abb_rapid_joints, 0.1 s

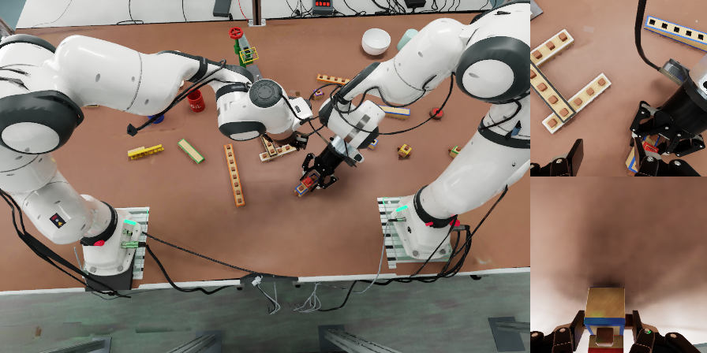R joints 27 16 23 -154 91 142 15, 132 -157 22, -43 56 -71, -80 -60 0, 54. L joints -45 17 -26 -120 20 149 -65, 209 -87 178, 16 -24 -96, -38 -91 17, 58. Camera -257 11 1030, 39 -1 -92, -5 -100 -1
T_ROB_R: MoveAbsJ [27.2,16.3,23.1,-154.1,90.7,142.3,14.9], vmax, fine, tool0;
T_ROB_R: g_MoveTo 54.0;
T_ROB_L: MoveAbsJ [-45.3,16.7,-26.4,-119.6,20.3,148.8,-64.9], vmax, fine, tool0;
T_ROB_L: g_MoveTo 57.7;

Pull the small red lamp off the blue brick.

T_ROB_R: MoveAbsJ [27.2,16.3,23.1,-154.1,90.6,142.3,14.9], vmax, fine, tool0;
T_ROB_R: g_MoveTo 13.4;
T_ROB_L: MoveAbsJ [-49.4,16.5,-24.4,-123.9,31.5,154.9,-66.7], vmax, fine, tool0;
T_ROB_L: g_MoveTo 57.6;
